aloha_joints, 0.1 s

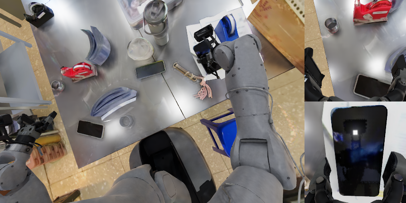R joints -87 -49 105 -78 -51 -19 61, 381 -543 14, 40 1 -91, 1 -100 0, 96. L joints 92 -81 -95 -126 72 -16 -58, 447 230 215, 79 -24 -56, -31 -95 -2, 121. Camera 197 -310 682, 16 16 -97, -43 -88 -21
[1.614, -1.418, -1.657, -2.190, 1.265, -0.278, -1.015, 1.00, -1.513, -0.848, 1.839, -1.359, -0.892, -0.327, 1.061, 0.79]

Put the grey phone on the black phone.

[1.679, -1.333, -1.694, -2.120, 1.186, -0.449, -0.906, 0.94, -1.547, -0.838, 1.865, -1.437, -0.861, -0.353, 1.086, 0.84]
